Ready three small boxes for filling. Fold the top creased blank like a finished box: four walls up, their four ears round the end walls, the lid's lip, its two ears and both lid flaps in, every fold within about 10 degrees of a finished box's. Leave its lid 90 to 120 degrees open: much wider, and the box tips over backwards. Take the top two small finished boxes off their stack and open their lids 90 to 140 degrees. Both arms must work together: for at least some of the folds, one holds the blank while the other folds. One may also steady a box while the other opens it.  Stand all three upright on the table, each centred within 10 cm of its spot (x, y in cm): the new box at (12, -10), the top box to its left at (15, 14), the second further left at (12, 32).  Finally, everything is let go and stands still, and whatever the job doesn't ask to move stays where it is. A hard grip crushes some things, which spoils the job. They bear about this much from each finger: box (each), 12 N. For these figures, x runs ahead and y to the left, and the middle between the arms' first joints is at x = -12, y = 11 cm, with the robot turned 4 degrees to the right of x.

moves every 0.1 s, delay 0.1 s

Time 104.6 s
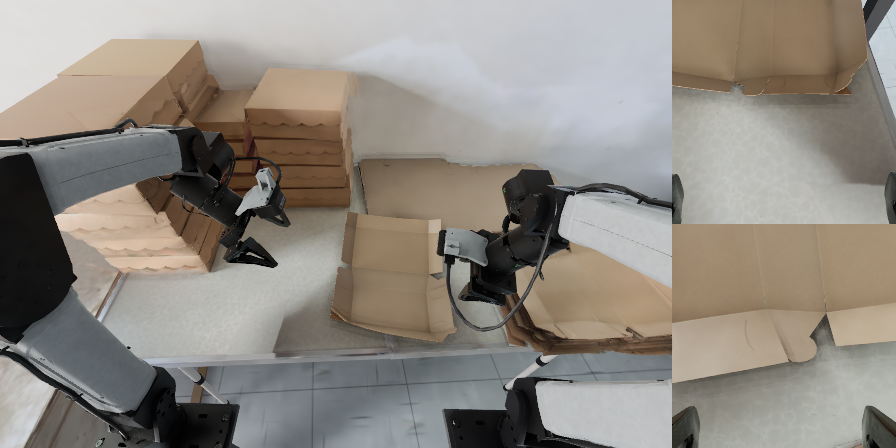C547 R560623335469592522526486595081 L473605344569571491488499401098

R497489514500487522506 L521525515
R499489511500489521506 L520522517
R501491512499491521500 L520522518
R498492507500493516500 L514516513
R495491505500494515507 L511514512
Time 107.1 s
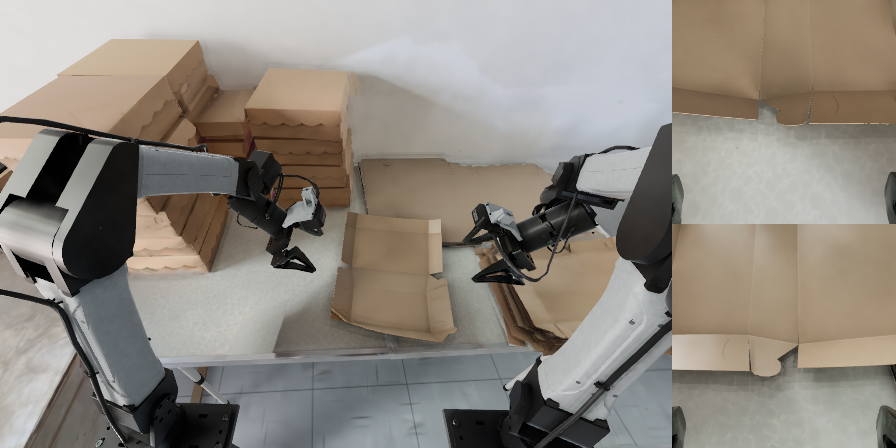C547 R565621343429570508513502599094 L487622353569572491488498401098

hold
R500515500500501499500 L503509502
R499529500500503499500 L505520504
R498542500500505499500 L507529505
R498547501500506499500 L507534503
R499538505501505499500 L506531501
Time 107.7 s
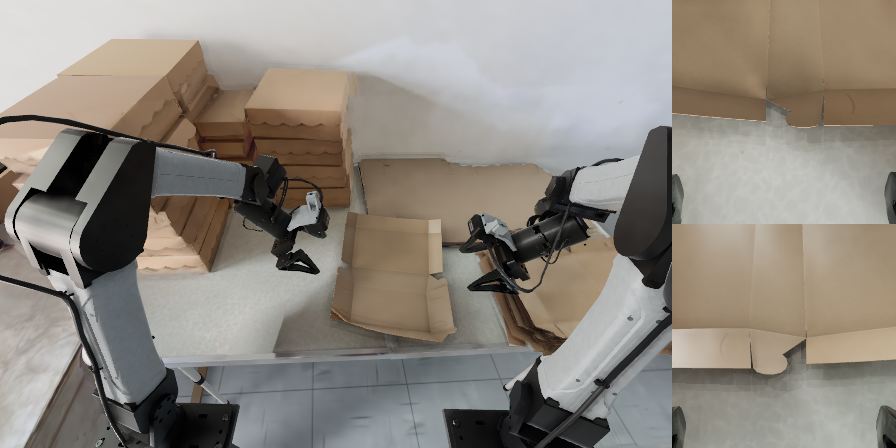C547 R565629342429570508514504599094 L489627354569572491488498401098

R499529508503504498500 L505525500
R498521508503503498500 L504520500
R496519506502503499500 L503518500
R491515504 L506515498
R486511503 L509512496
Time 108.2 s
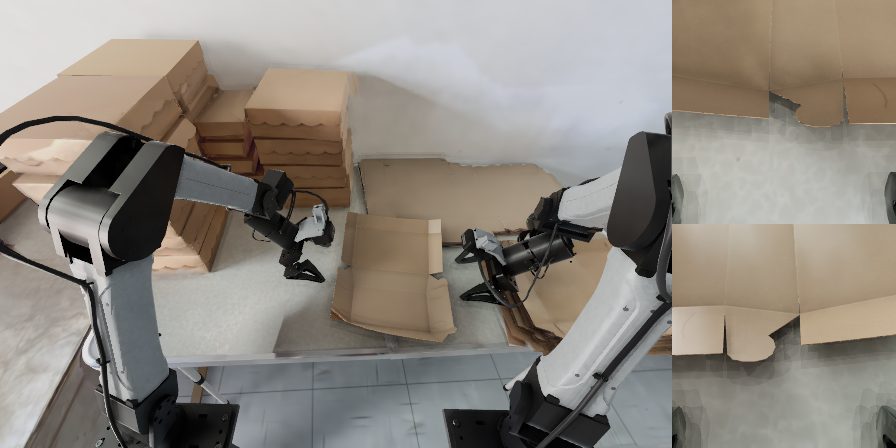C547 R565638343430571511518502598094 L491636355569572491488499401098

R482506503 L513508494
R481502504 L515505494
R480498504 L515502494
R481494504 L515500494
R480491503 L515497495
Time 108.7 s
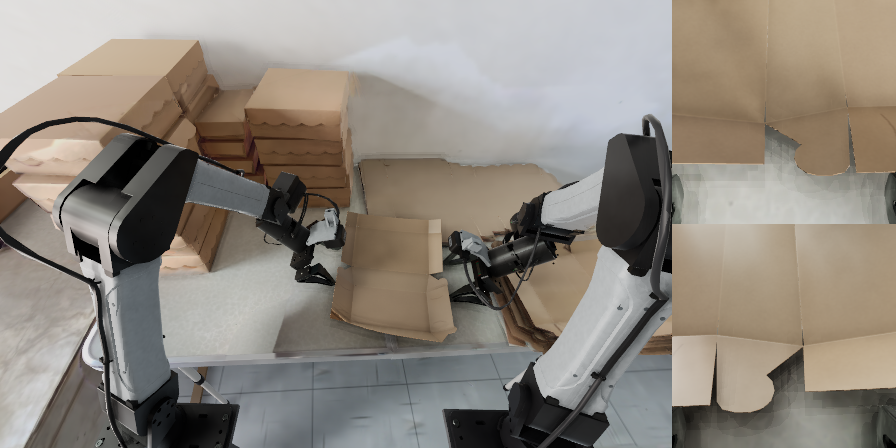C547 R558640344429570510518503598094 L498637354569571491487499401098

R481489504502502498500 L516494497
R482488505502502498500 L517492499
R481489505502502499500 L519489500
R487492504 L513491502
R493495503 L507493503
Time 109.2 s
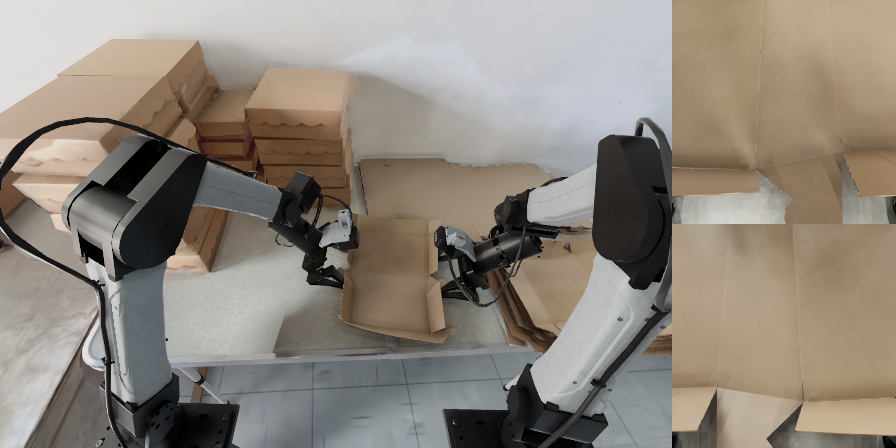C547 R551637345430571510518504598094 L504636352568573489488497401098

R510493500 L490490506
R526491497503501499500 L475487508
R532490496 L469486507
R530489511503498499500 L472482519502501497500
R522492522502495499500 L483478528502504496500
